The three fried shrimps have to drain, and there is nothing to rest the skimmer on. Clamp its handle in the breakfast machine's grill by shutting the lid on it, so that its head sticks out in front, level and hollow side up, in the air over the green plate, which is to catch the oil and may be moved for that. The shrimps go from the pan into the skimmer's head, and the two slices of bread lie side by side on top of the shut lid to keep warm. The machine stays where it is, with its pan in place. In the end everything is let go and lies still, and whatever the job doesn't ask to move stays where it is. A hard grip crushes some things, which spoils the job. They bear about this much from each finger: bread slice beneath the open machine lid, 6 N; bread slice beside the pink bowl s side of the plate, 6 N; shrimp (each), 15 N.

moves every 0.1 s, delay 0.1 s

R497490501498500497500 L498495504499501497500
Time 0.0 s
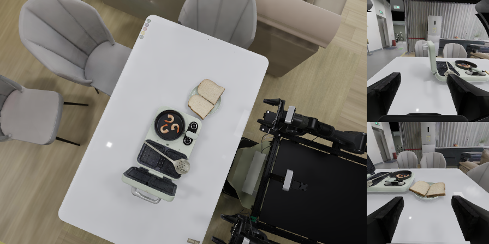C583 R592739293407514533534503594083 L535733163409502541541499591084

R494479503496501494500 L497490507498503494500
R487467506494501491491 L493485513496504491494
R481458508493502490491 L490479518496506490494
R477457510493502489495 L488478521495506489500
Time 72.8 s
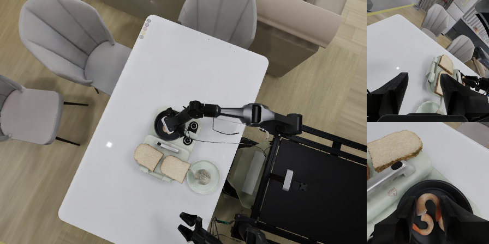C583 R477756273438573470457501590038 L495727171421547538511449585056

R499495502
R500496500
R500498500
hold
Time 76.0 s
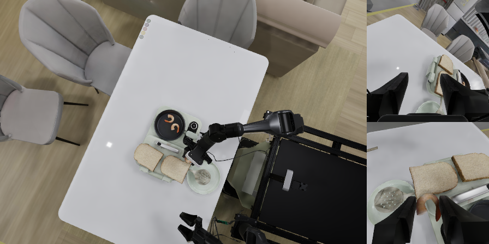C583 R506743234453571448425498566038 L495727171421547538511449585056

R528517461499488497500
R522515468499490497500
R523517467499490497500
R524519465500490496500
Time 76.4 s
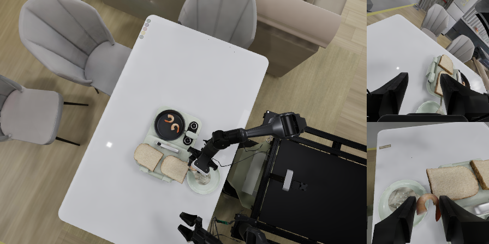C583 R513745225458571444419498558038 L495727171421547538511449585056

R528521461500489496500
R524519468500490496500
R524520469499490496500
R525522467499490496500
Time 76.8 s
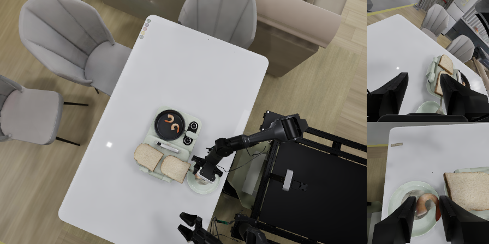C583 R519748215463571441414497551038 L495727171421547538511449585056

R526524466499489496500
R522528472500491495500
R516532481500494495500
R510536490500496495500
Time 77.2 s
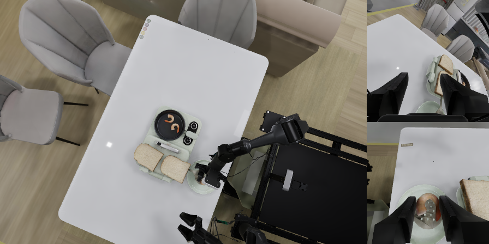C583 R524751208466570438410496544038 L495727171421547538511449585056

R508538493500497494500
R508531493500497494500
R509523494500497494500
R510518494500497494500
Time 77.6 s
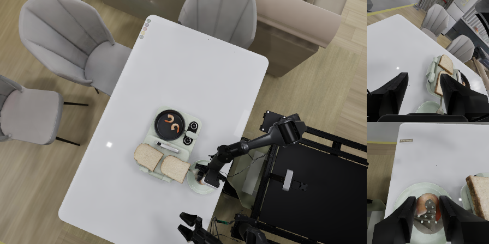C583 R524757207466570438410495544038 L495727171421547538511449585056

R510517493500497494500
R511516493500496494514
R511516493500496493511
R510514494500497494505
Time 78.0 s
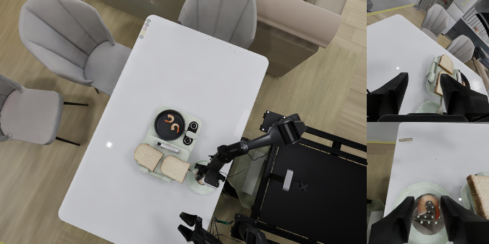C583 R524759207466571438410496544046 L495727171421547538511449585056

R508509495499497496500
R506503497499498498500
R504501498
R502501500
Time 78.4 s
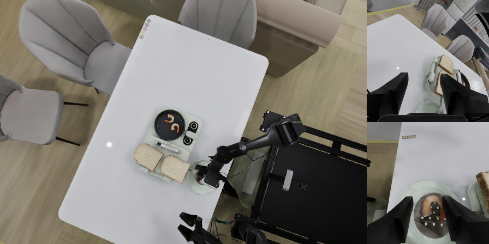C583 R525761206470572437409499542049 L495727171421547538511449585056

hold
R501493500
R501486500
R496475508500505499500
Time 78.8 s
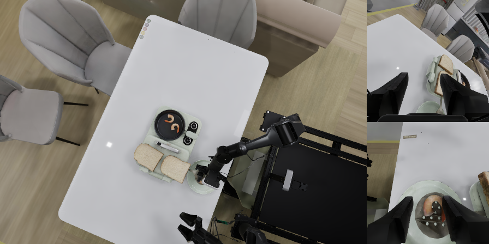C583 R526761205471572437409500542049 L495726171421547538511449585056

R491465515500511500500
R485466525500518501500
R480473531500522502500
R477481537500525502500
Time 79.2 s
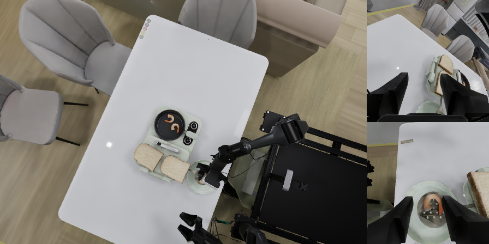C583 R526753208467573440414503550049 L495726171421547538511449585056

R473485540500527502500
R472486541500528503500
R472484541501528503500
R472484541501528504500
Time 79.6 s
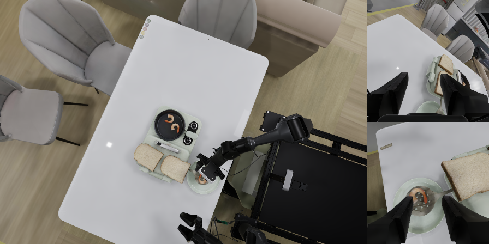C583 R521750218456574450430505571049 L495726171421547538511449585056

R471483542501528505500
R469482542501528506500
R468481542501528507500
R467479542501528508500
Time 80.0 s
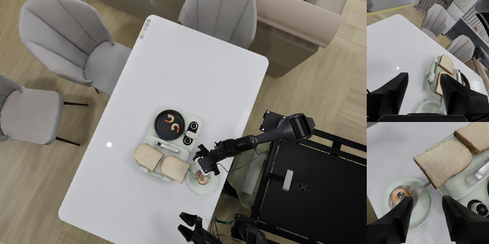C583 R517750228448577464450506586049 L495726171421547538511449585056

R466477541501527509500
R467478540501526509500
R468481540501525509500
R469485539502525508500
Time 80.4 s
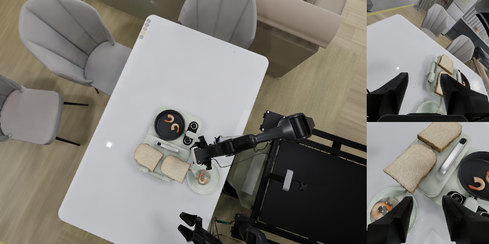C583 R510747241440578485482505598049 L495726171421547538511449585056

R469486539502524508500
R469486539503524507500
R470486539503523507500
R471486540503523507500
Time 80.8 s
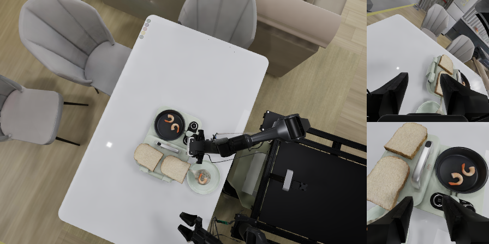C583 R505747250438579502508504600049 L495726171421547538511449585056

R471487540504523507500
R471487541505523507500
R472486543505522506500
R472492544505521505500
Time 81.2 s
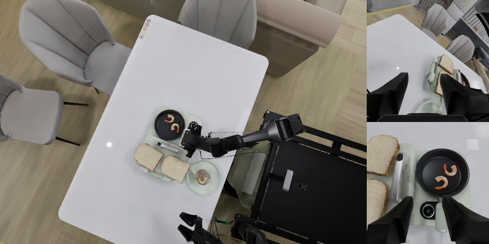C583 R498748261443580520538504592049 L495726171421547538511449585056

R473496542504519504500
R477496536505515504500
R481498528505508503500
R484498521504503503500
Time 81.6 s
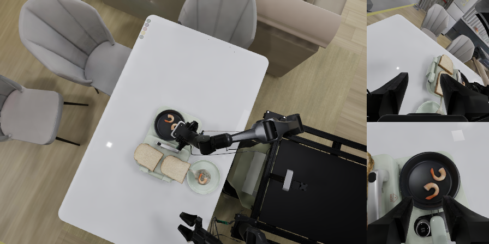C583 R493752269451582530556503583049 L495726171421547538511449585056

R485497518503500503500
R486495516504499504500
R487492516505499504500
R488490515505499505500
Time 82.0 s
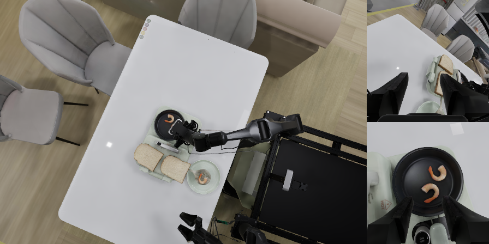C583 R491758271455585529559503581049 L495726171421547538511449585056

R488489515505499505500
R488489516505499505500
R487489516505499505500
R488487516505499505500
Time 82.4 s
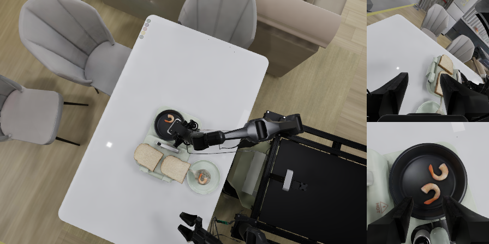C583 R490761272457586527559504581049 L495726171421547538511449585056

R489484515506499506500
R490481514506499507500
R490480514507499507500
R490480514507499507500
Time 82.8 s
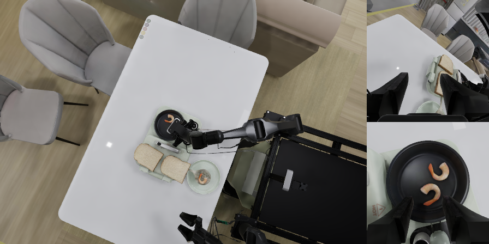C583 R490762272458587526559504581049 L495726171421547538511449585056

R490480514507499507500
R491481513506499507500
R492483510505499506500
R494487506503500504500
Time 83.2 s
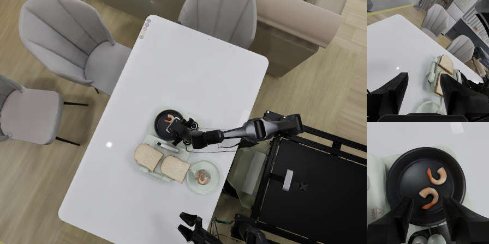C583 R489761274456585529559503581049 L495726171421547538511449585056

R497494503
R499498501
R501502500
R501503500
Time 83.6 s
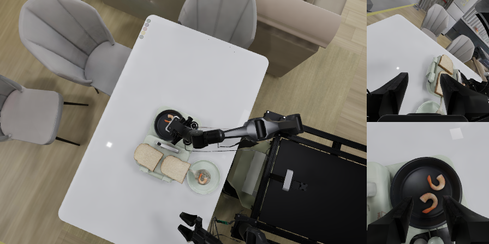C583 R487757275452582531558503581049 L495726171421547538511449585056

R501503500
R501503500
R501503500
R501502500
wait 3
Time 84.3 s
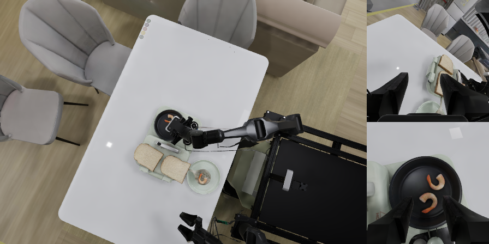C583 R487758276453583531559503581049 L495726171421547538511449585056

R498508500500499499500
R496515501499498497500
R495520501499497496500
R495522502498498496500
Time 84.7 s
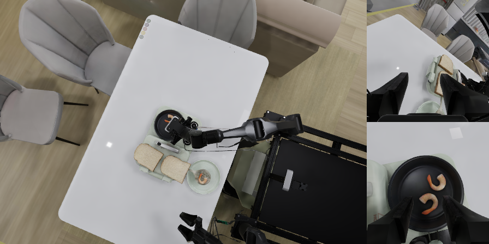C583 R486760276454583531558502582049 L495726171421547538511449585056

R496519501498498497500
R497515500
R498512500
R497509499
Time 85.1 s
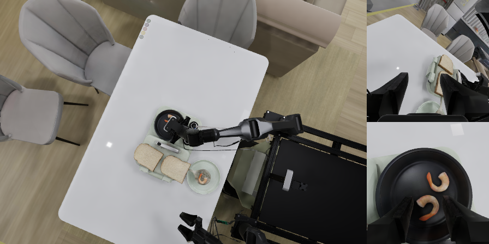C583 R486766277457585530556500583049 L495726171421547538511449585056

R496509499
R496511499
R497509499
R498506499
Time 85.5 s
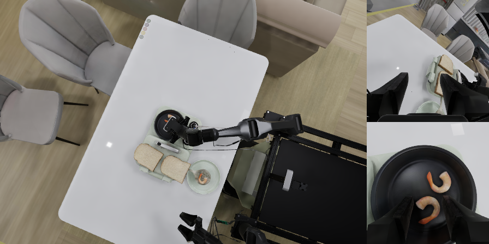C583 R485768277457585530556500583049 L495726171421547538511449585056

R498503499
R499503499
R499502499499500500495
R499502499499500500495
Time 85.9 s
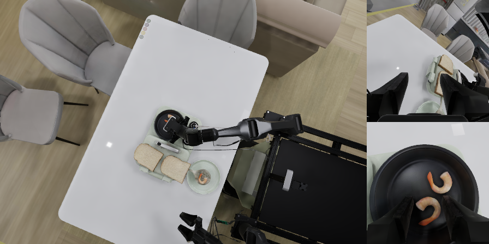C583 R485769277456585529556500583048 L495726171421547538511449585056

R499502499499500500495
R500502499499501500495
R500502499499501500495
R500502500499500500495
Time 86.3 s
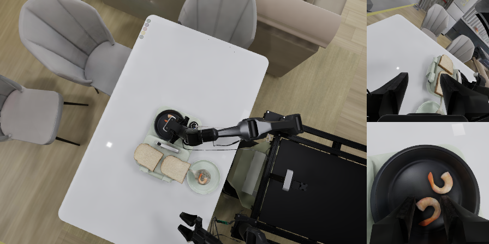C583 R485769277456585529556500583041 L495726171421547538511449585056

hold
hold
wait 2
R502496499500500499495
R503490499500500499508
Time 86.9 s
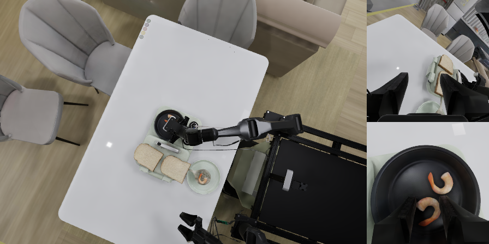C583 R484769277456585529556501583038 L495726171421547538511449585056

R505478497500499502500
R508467496500498505500
R509456494499497509500
R506446491499495514500
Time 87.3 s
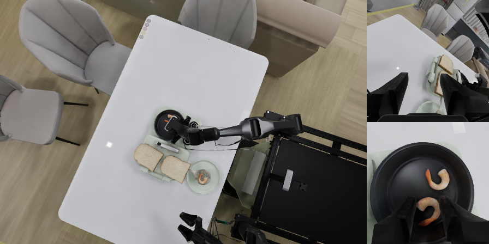C583 R487767277457586528555501583038 L495726171421547538511449585056

R501456493500496512500
R498471495501498509500
R497484496501499505500
R497490496501499503500
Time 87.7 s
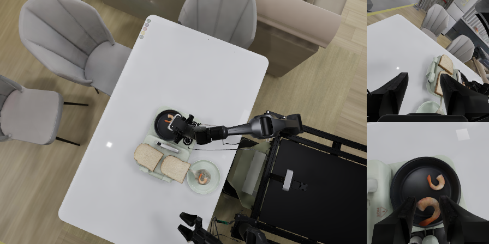C583 R488757276448582525553507584038 L495726171421547538511449585056

R497490496501498503500
R497489496501498503500
R497490496501499503500
R498492497
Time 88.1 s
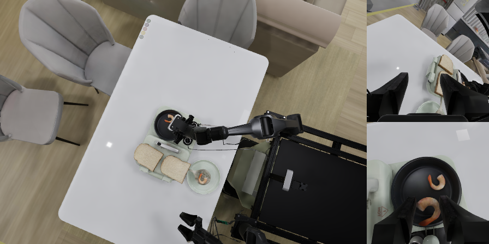C583 R488756276448581525553508585038 L495726171421547538511449585056

R498495499
R499496500
R499497501
R499498501
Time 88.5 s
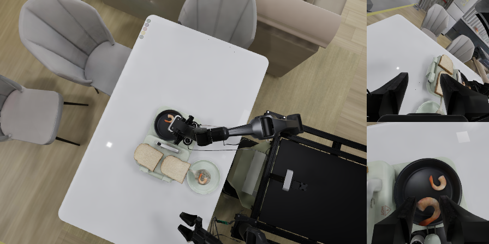C583 R488755275447581526552507585038 L495726171421547538511449585056

hold
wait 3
R502497493500496499500
R505495486501492498500
R510491474501486497500
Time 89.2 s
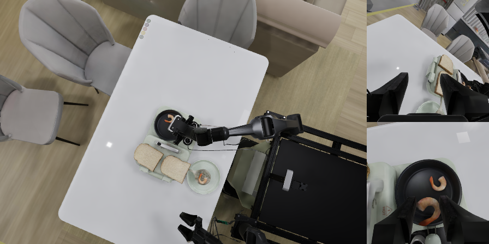C583 R488754275446580525551508585038 L495726171421547538511449585056

R515490463501481496500
R513494468500484496500
R514495467501483497500
R516495465501482497500
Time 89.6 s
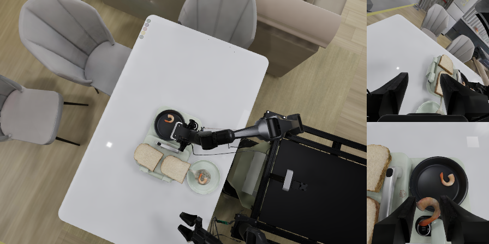C583 R491749266444581517536506593038 L495726171421547538511449585056

R514497471500485497500
R515497466500483497500
R518497463500481497500
R515501469500484497500
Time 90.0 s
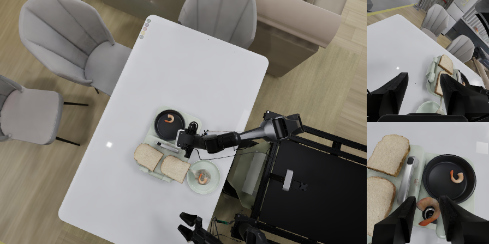C583 R496745257443581509520503598038 L495726171421547538511449585056

R516501466500482497500
R518503462500480497500
R514505470500484497500
R516506465500483497500
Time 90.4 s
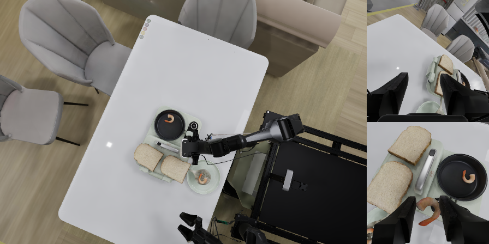C583 R500743250443582501503502600038 L495726171421547538511449585056

R518508462500481497500
R521511456500478497500
R522513452500476497500
R516512464498483497500
